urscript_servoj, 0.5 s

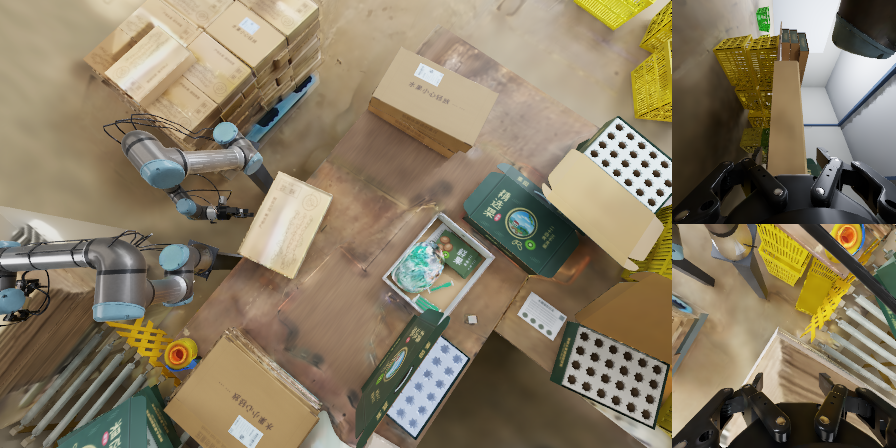R joints -69 -100 103 -100 -89 9, -369 -596 471, -11 -7 -99, 22 -98 5, 87. L joints -31 -52 126 -75 -48 -89, 183 0 180, 95 30 -1, 1 0 100, 87. Camera 689 -138 1547, -5 16 -99, 95 30 0
servoj([-1.2019, -1.7468, 1.7989, -1.7471, -1.5493, 0.1563]) # right
rq_move(1) # right
servoj([-0.5354, -0.9082, 2.2026, -1.3039, -0.8354, -1.5602]) # left
rq_move(2) # left

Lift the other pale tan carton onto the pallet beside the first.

servoj([-0.4880, -0.9076, 2.2323, -1.3333, -0.7845, -1.5625]) # left
rq_move(0) # left
